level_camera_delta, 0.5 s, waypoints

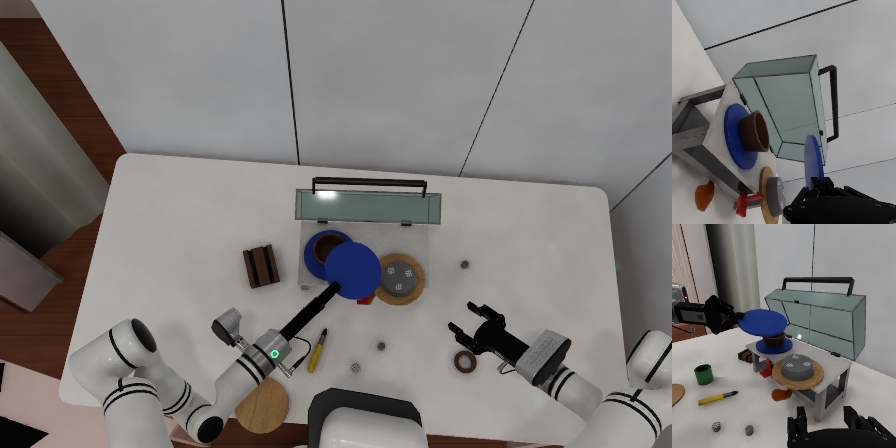R 258 1133 285, -64 43 64, 71 0 71, 50. L 4 1071 327, 68 13 72, 26 -96 -7, 6. Camera 1284, 1 92 39, 100 -1 0

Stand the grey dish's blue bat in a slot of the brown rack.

R499500501500500500501 L380500510497483539494
